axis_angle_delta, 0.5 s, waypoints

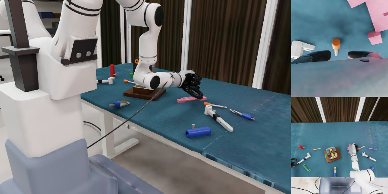R 523 -219 41, 31 -58 -75, 89 45 1, 29, tips -10 97 121, -26 120 148, -24 69 86, -40 74 73, -55 78 62. L 394 431 37, 40 -65 -65, 86 52 0, 27, tips -12 95 120, 3 121 150, 10 72 83, 28 75 80, 45 79 71. Camera -314 -648 377, 70 63 -35, 67 -74 0

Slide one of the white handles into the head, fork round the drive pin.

right position: 0.8 -2.4 -3.3; rotation: 0.09 0.99 -0.11 0.6; gripper: 3.6; thumb: 0.0 0.0 -0.1; index: 0.0 -0.1 0.0
left position: 1.6 -2.8 -2.5; rotation: -0.95 0.21 -0.24 0.3; gripper: 3.4; thumb: 0.0 0.0 -0.1; index: 0.0 -0.1 0.0
